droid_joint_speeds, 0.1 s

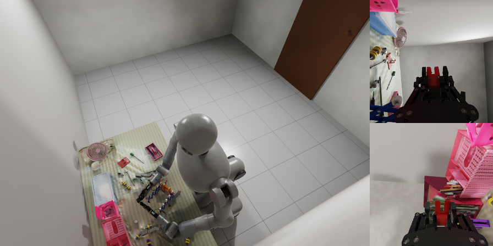R joints -8 31 -41 -95 106 -11 20, 422 -57 220, 86 50 0, 5 -8 -100, 34. L joints 0 13 21 -73 -84 42 -34, 412 -22 213, 47 -88 11, -5 10 99, 17. Camera 327 463 1615, -26 -56 -79, -90 43 0

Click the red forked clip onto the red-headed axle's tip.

[-0.22, 0.16, 0.04, -0.17, 0.01, -0.04, 0.10, 0.50, 0.00, 0.00, 0.00, 0.00, 0.00, 0.00, 0.00, 1.00]
